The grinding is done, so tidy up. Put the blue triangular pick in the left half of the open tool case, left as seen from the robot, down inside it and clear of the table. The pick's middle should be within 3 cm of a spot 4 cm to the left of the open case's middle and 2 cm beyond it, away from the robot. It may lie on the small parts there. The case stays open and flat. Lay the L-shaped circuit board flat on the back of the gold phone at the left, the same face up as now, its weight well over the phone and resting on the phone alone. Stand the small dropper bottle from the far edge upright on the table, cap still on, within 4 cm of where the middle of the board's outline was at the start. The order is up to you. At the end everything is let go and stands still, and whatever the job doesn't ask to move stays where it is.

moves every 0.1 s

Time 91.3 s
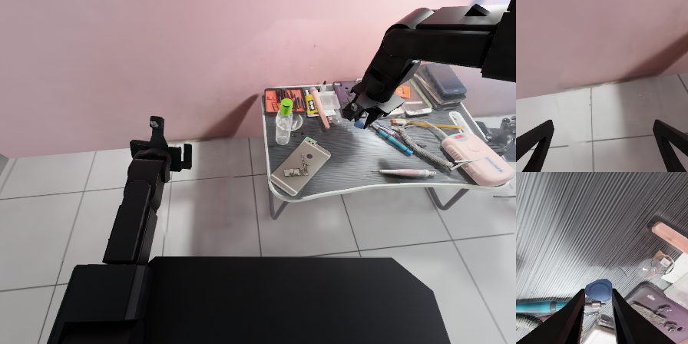C560 R567616355500600500439500579027e597522307 L434632347487556582598517504099e432606230

R501494503
R500498501
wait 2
R498499501500501501500
R496499503500503502500
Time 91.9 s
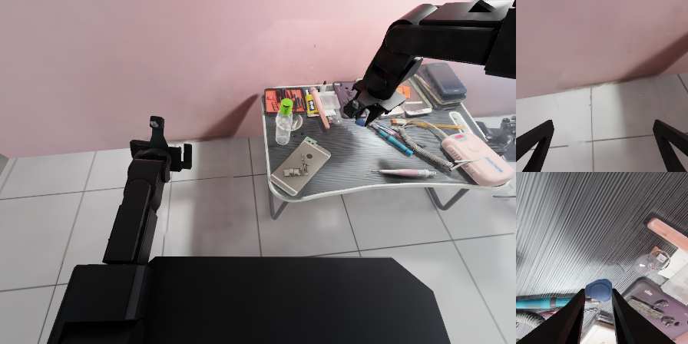C560 R566615355499600500439499580027e597522307 L434632347487556582598517504099e432606230

R492498506499508504500
R489499508499511504500
R487500513499515505500
R479503511498517507500
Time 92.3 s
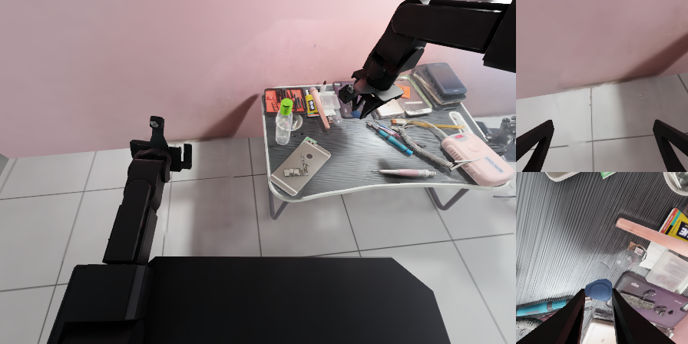C560 R562611359491600500454496589027e597523307 L434632347487556582598517504099e432606230

R478505511498518507500
R481505512498518507500
R482504513498519506500
R480504512498519506500
